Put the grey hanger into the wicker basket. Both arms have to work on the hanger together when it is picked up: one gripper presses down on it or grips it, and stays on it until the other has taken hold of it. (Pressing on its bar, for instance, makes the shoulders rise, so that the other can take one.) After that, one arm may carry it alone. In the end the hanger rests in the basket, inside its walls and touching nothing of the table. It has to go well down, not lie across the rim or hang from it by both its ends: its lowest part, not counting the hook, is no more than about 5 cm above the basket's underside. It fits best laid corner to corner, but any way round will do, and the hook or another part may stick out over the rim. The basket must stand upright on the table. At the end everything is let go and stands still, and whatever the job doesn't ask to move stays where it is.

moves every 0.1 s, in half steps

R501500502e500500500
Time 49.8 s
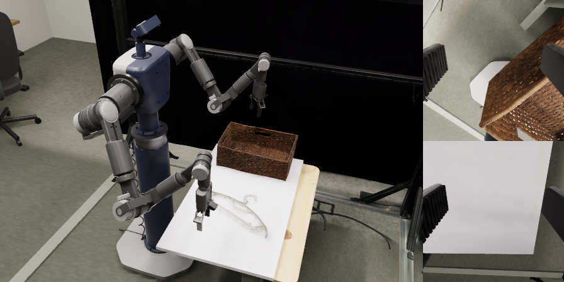C534 R492799533498600503464502407074e432766529 L561786732491599505537508408074e516761725

R506500504500494500500e505498502 L504500500
R512500509502488499500e508498505 L505500502
R516500513502484499500e511496507
R520502518504478499500e516496509
R525502523504472499500e519494510
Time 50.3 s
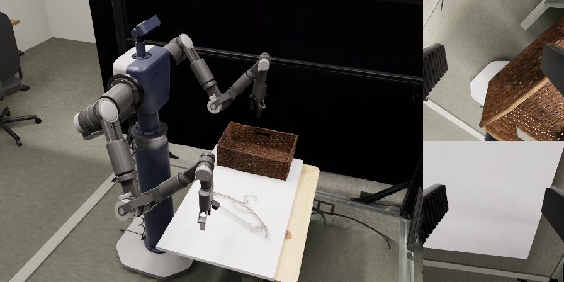C534 R494800535497600505478504403074e434765530 L561786732491599505537508408074e516761725

R529502526504470499500e524492513
R532502529504466499500e526492514
R534502534506462498500e527490516
R537502536506458498500e530488517
R537502537506454498500e532486518
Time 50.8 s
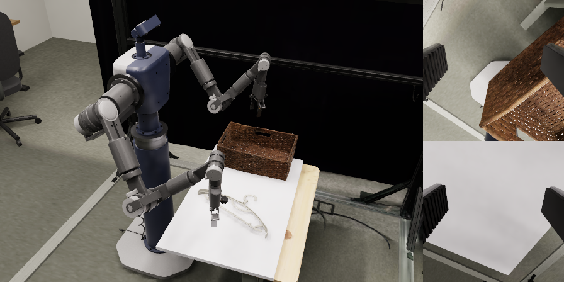C534 R502801543496600509514510401074e440763533 L561786732491599505537508408074e516761725

R539500541506452498500e533484520
R541500542508450497500e535482519
R542500544508446497500e535482521
R540502545505446496500e534482524
R541500547504444494500e534480524
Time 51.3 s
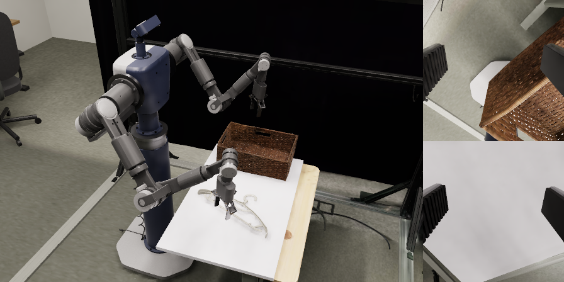C534 R512802553493599513560515421074e449758538 L561786732491599505537508408074e516761725

R539500548505444496500e534478524
R536500546505444496500e536476523
R536500546505442496500e534476524
R536500544504442494500e535474526
R536498544504442494500e533474526
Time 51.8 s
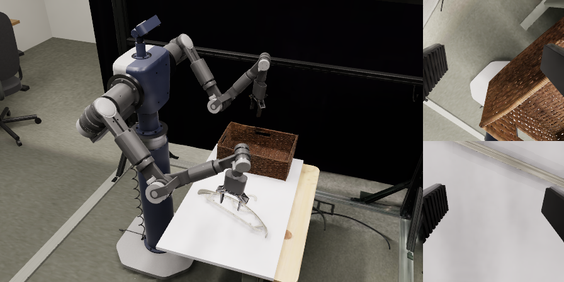C534 R521803564490598514593515465074e457753544 L561786732491599505537508408074e516761725

R532498541503444497500e532472524
R530498540500444496500e532470524
R529498538500446496500e528472524
R526498535501448497500e528472524
R523498534501450497500e526474525
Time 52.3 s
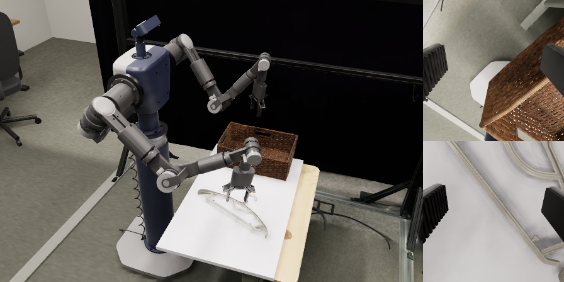C534 R527804573486598511598512516074e464746549 L561786732491599505537508408074e516761725

R522498530500452496500e523476521
R520498527501454497500e520476520
R519498523499458498500e520476520
R518496521499462498500e518478521
R515496518499464498500e515480518
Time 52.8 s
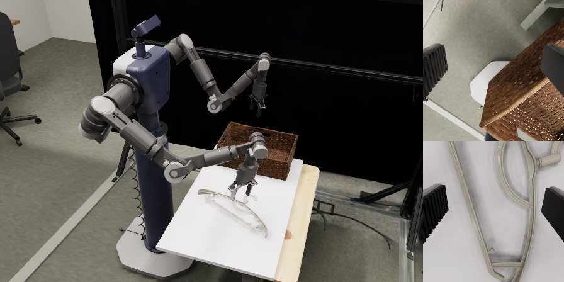C534 R532805579484599507584510553074e469740554 L561786732491599505537508408074e516761725

R514496516499468498500e514482514
R513498512499472498500e511484513
R510498511499478498500e509486512
R508496510497482499500e508488510
R507496506497488499500e507490508
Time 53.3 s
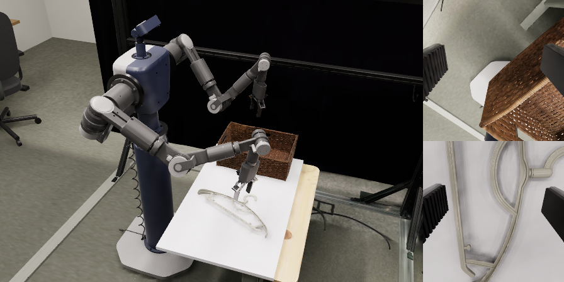C534 R534805581484599503571509569074e471737557 L561786732491599505537508408074e516761725

R506496504499494498500e504494505
R503498501e501498504
hold
R503498501
R503498503
hold
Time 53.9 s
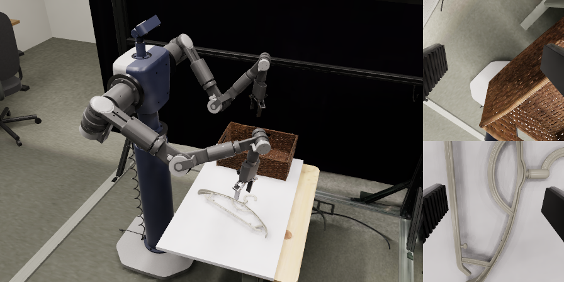C534 R534805581485599503570509571074e471737557 L561786732491599505537508408074e516761725

hold
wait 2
L505496492499502498500e502498499
L522484473499510492500e508492497
L540470447499522485500e513486495
L554456416497532480500e521478494
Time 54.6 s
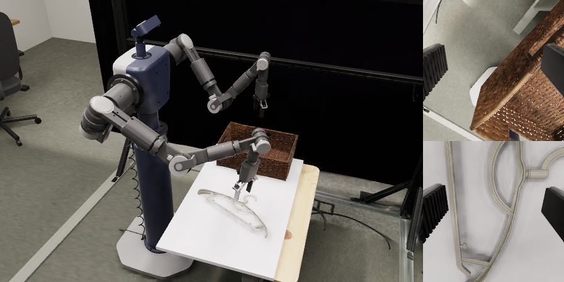C534 R534804581485599503570509571074e471737557 L567782724499600504527504404074e518759724

L557444389497538475500e525472493
L547434368497544474500e528466490
L528432351497550474500e529462487
L506436342500552477500e529458487
L480446341501552480500e529456485
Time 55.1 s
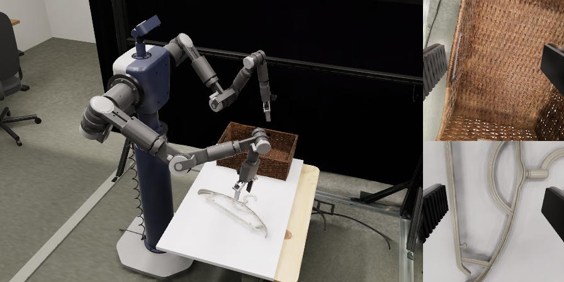C534 R534804581485599503570509571074e471737557 L574767686520598496485499401074e525750721

L458458351505552483500e526456484
L439474369506548487500e522456485
L428490392508542493500e519460487
L427502418511538496500e517464487
L434510441511530496500e511470490
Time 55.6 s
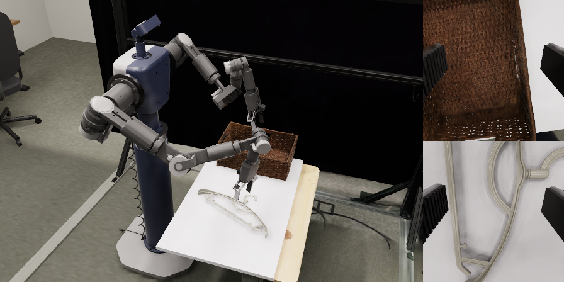C534 R534804581485599503570509571074e471737557 L557764657524597492448506415074e530741718

L448512464508520497500e508480493
L470508481506512500500e505488496
L489502493e501494497
hold
hold
